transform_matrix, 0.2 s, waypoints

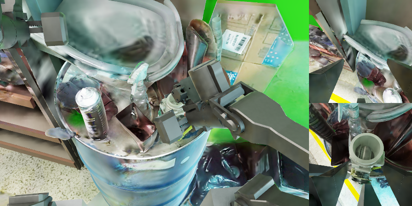R 224 -89 162, 50 36 -78, 48 -87 -10, 61. L 356 236 330, 77 2 -64, 3 -100 0, 86. Camera -119 10 717, 57 -6 -82, -8 -100 2
right matrix: 0.717 0.481 0.504 0.224 0.329 -0.872 0.364 -0.089 0.614 -0.095 -0.783 0.162; gripper: 0.061
left matrix: 0.639 0.026 0.769 0.356 0.018 -1.000 0.019 0.236 0.769 0.002 -0.639 0.330; gripper: 0.086

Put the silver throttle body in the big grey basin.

right matrix: 0.704 0.485 0.519 0.226 0.330 -0.870 0.366 -0.088 0.629 -0.086 -0.773 0.163; gripper: 0.021
left matrix: 0.637 0.028 0.770 0.356 0.020 -1.000 0.020 0.236 0.771 0.003 -0.637 0.330
